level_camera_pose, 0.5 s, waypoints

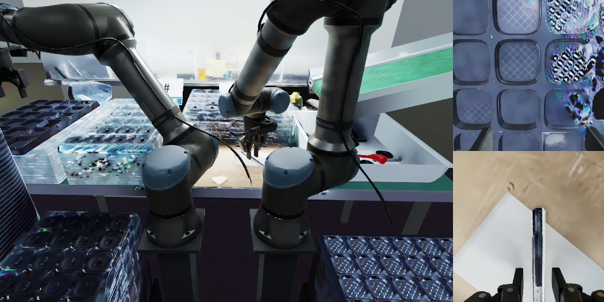R 102 539 945, 0 100 0, -84 0 -54, 32. L -794 309 980, 0 100 0, 99 0 -13, 88. Camera 560, 0 48 88, 100 0 0
R525635486500600500416500446032 L301577495500600500599500487088

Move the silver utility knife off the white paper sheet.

R525637486500600500416500446032
